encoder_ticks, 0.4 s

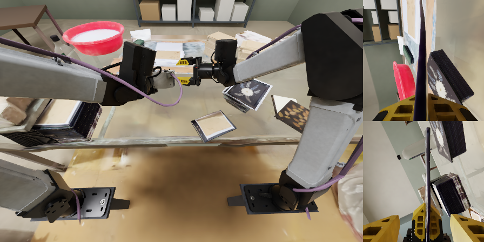R joints 19 118 70 31 -54 97, 441 -10 171, 25 95 -17, -40 -6 -92, 48. L joints -39 94 53 11 -35 70, 406 108 176, 91 1 -41, -41 -4 -91, 4. Camera -18 -3 461, 58 -2 -81, -2 -100 1
2269,3395,2849,2396,1433,3156,48,1605,3119,2653,2172,1647,2841,4

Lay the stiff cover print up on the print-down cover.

2270,3395,2850,2398,1434,3157,48,1606,3118,2650,2194,1647,2842,0
